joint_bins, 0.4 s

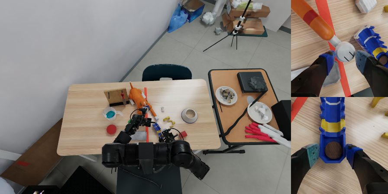R joints -19 36 -36 89 23 -6 -6, 196 -115 35, 62 34 -71, 48 -88 0, 38. L joints -19 -6 36 77 -31 20 70, 278 -8 71, 16 -31 -94, -22 -94 27, 30. Camera -122 -6 1276, 46 1 -89, -2 -100 -1

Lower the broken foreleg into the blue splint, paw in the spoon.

144 102 115 126 115 115 108 0 99 124 118 103 90 118 156 0
